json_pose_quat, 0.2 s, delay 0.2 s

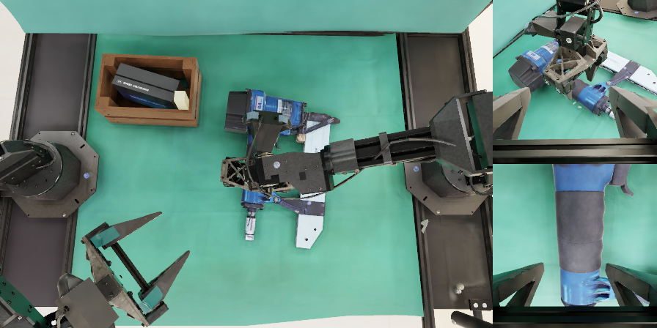R -15 -3 59, 13 8 -99, -10 -99 -9, 69. L -141 134 271, 60 -74 -31, -80 -58 -17, 69. Camera -132 21 781, 20 -1 -98, -1 -100 1
{"right": {"position": [-0.015, -0.003, 0.059], "rotation": [0.043, -0.996, 0.054, -0.061], "gripper": 0.069}, "left": {"position": [-0.141, 0.134, 0.271], "rotation": [0.204, 0.697, -0.412, 0.550], "gripper": 0.069}}

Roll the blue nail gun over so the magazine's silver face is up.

{"right": {"position": [-0.010, -0.006, 0.039], "rotation": [0.032, -0.996, 0.060, -0.063], "gripper": 0.068}, "left": {"rotation": [0.203, 0.697, -0.412, 0.550]}}
